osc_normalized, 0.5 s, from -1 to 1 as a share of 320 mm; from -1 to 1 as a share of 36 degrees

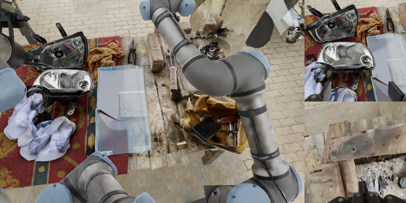R 865 -85 157, 14 0 -99, 0 -100 0, 2. L 377 363 429, 49 0 -87, -2 -100 -1, 88. Camera -38 17 923, 50 -2 -87, -1 -100 2

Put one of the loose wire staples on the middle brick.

[-0.002, 0.004, 0.001, 0.000, 0.000, 0.000, 0.99, 0.000, 0.000, 0.000, 0.000, 0.000, 0.000, -1.00]
